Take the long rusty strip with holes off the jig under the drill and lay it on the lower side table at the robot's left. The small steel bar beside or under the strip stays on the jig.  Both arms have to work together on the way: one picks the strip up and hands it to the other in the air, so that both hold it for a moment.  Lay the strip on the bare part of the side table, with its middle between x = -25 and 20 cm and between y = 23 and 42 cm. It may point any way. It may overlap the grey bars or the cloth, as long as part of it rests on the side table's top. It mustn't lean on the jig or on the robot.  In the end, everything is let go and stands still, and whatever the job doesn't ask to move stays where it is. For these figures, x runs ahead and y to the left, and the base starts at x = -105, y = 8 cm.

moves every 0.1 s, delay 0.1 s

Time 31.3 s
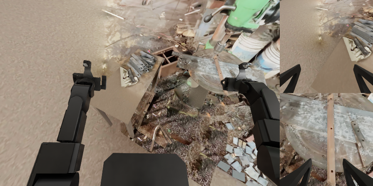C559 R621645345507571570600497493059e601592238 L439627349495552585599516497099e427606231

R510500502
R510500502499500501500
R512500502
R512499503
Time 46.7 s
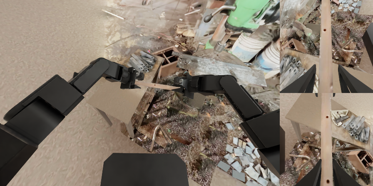C559 R539633330441571539520466592020e602588246 L500633338568573513480534408032e418579280

L501500499500501500478
L501500499500501500478
L501500500500501501478
hold
L502500499
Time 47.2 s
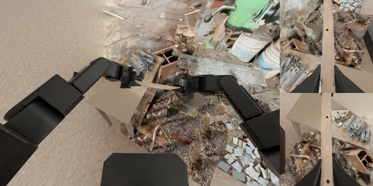C559 R539633330441571539520466592020e602588246 L500632338568573513480535408023e418579280

L502501498
L502501498
L502501498
L502501498
L502501498
L502501498
L502501498
L502501498
L502501498
L502501498
L502501498
R500502500499500499536 L502501498
R500501500499500499536 L502501499
R499501500500500500530
R498502498499500501509 L498498504
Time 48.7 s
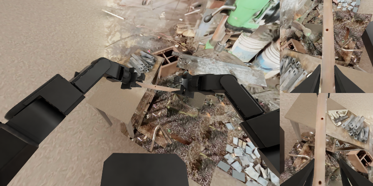C559 R539632331442571540521466592050e602588247 L500633337567574511478534409023e418579280

R498505495 L497497505
R498505495 L497497505
R498505495 L497497505
R501503494 L495500505501496498490
R505501492 L493502505500494498490
R514495489 L489508504498490498490
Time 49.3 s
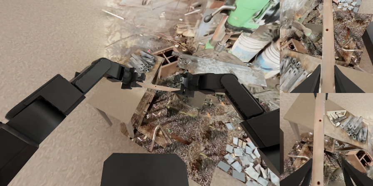C559 R539631331441570541522465591054e603587246 L500634337566574512479534408023e418580280

R523490485 L486511504497486496490
R530488483 L483514505496483496490
R530490478 L481515505495482496490
R520497480 L486509506497487496490
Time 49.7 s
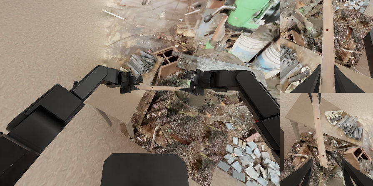C559 R548623329441569541522465591054e609584243 L496640337565574520496529404023e418584274

R518497483 L486510506497487496490
R518494482 L484512508497482495490
R518497483 L481516507496480495490
R515502486 L481520502494481495490
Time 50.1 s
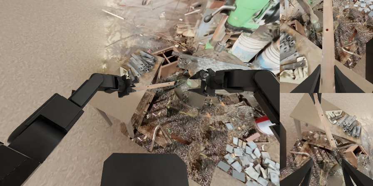C559 R556618325441569542522464591054e614580239 L491646338562573529516524404023e417589267

R503506488 L481521502494480496490
R498509488498498499500 L480519505495480496490
R498509490 L481518505495481495490
R499510490497499499500 L480517506496480496490
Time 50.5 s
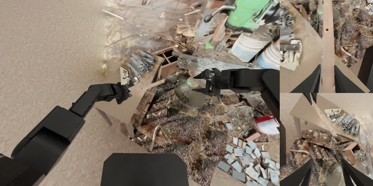C559 R558616324441569542522464591054e617579237 L484657337556574537540514410023e419595259

R500511490497499499500 L480518505495480496490
R500511490497499499500 L480519503495480495490
R500511490497499499500 L480521503495480496490
R499511490497499499500 L479522503495481496490
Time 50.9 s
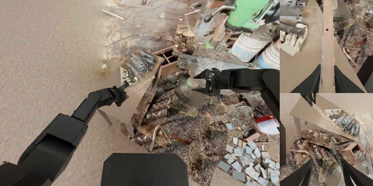C559 R558616324441569542522464591054e617579237 L478665338549575546562507422023e422598254

R499511490497499499500 L484524503496486497490
R499511490497499499500 L488524503498490498490
R499510490497499500500 L490516505499494499490
R499510490497499500500 L492510509500496500490
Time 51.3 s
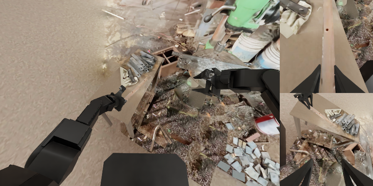C559 R558616324441569542522464591054e617579237 L474676336543576548574500433023e426600252

R500511490497499499500 L492507512502497500490
R500511490497499499500 L495508511
R500511490497499499500 L496508507
R500511490497499499500 L496505507
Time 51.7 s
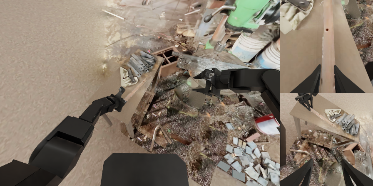C559 R558616324442569542522464591054e617579237 L473680337543576549575500434023e428599256

R500511490497499499500 L495504506
R500508493 L495503509
R500505496 L496502510
R500503498 L496499509
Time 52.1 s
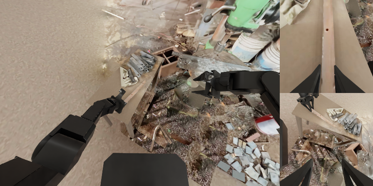C559 R558618322441570541521465591054e617579236 L473684337543576548575499434023e429599258

R500503498 L496499508
R500503498 L495499508
R500503498 L495498509
R500503498 L495496509
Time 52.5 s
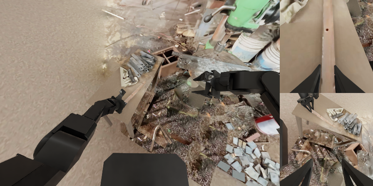C559 R558618322441570540521465591054e617579236 L473685337543576548575499434023e430598260

R500503498 L496495509
R500502499 L496495509
L496495509
L496495509
L496495509
L496495509
L497495509
L497496507
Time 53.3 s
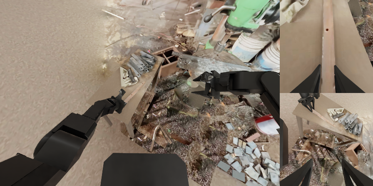C559 R558618322441570540521465591054e617579236 L472685337542576549576500435023e430598260

L498497505
L498498503
L498498503
L498498503
L498498503
L498498503
L498498503
L498498502
L498498502
L498498503
L499498503
L498498502
L499501503
L499505502
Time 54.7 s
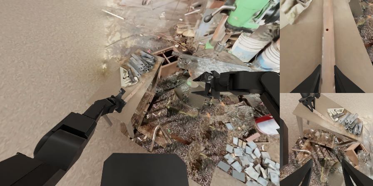C559 R558618322441570540521466592054e617579236 L472685338542576549576500435023e430598261

L499505502
L500504499
L500503497499500500528
L501502498500501500528
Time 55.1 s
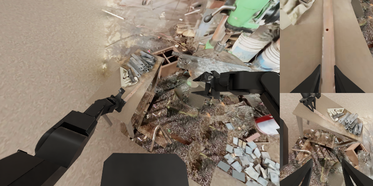C559 R558618322441570540521466592054e617579236 L471686339542576550576501435025e431597262

L500502498500501500524
L499503497499500500505
L499505495
L499505494
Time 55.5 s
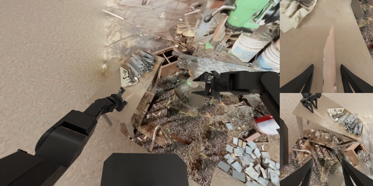C559 R558618322441570540521466592054e617579236 L472685341543575551576501435050e431597263

L499505495
L499502494
L499499494
L498489494
L495483491
L487474487
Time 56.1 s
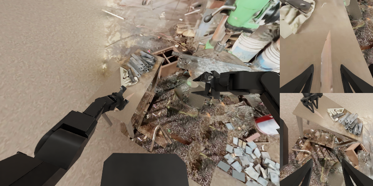C559 R558618322441570540521466592054e617579236 L474681340543575550575500434050e430598259

L484466487
L486462489
L489463490
L491474492
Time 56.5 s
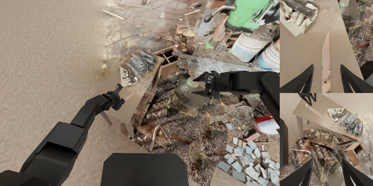C559 R558618322441570540521466592054e617579236 L470669336543576549576500435050e423601247

L491484493
L492496494
L493502494
L493505493
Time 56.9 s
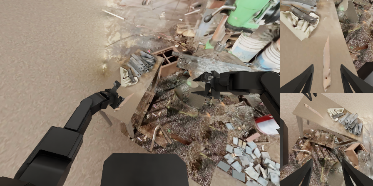C559 R558618322441570540521466592054e617579236 L469662335544574551575501434050e420601243

L493505493
L493505493
L493506493
L493506493
L494505495
L496504496
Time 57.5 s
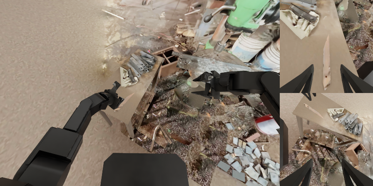C559 R558618322441570540521466592054e617579236 L469662335543574551576501435050e420601243

L496504496
L495503496
L495503496
L496503497
L498502498
L498502498
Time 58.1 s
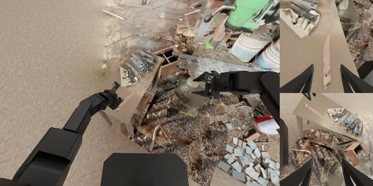C559 R558618322441570540521466592054e617579236 L468662334543575551576501435050e420601242

L498502498
L498502498
L498502498
L498502498
L498502498
L499502499
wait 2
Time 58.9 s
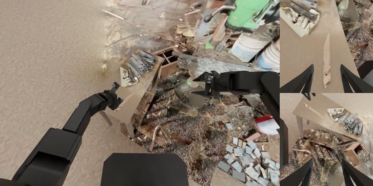C559 R558618322441570540521466592054e617579236 L468663334543575551576500435050e420601242

hold
hold
hold
hold
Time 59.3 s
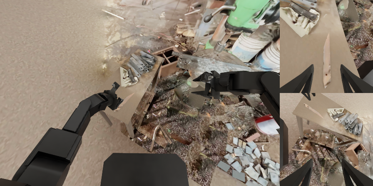C559 R558618322441570540521466592054e617579236 L468663334543575551576500435050e420601242

hold
hold
hold
hold
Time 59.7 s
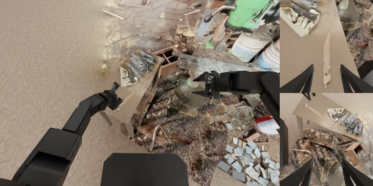C559 R558618322441570540521466592054e617579236 L468663334543575551576500435050e420601242

hold
hold
hold
hold
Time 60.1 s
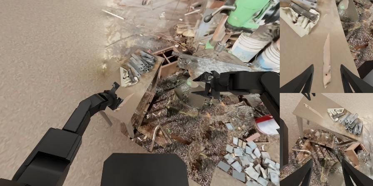C559 R558618322441570540521466592054e617579236 L468663334543575551576500435050e420601242

done
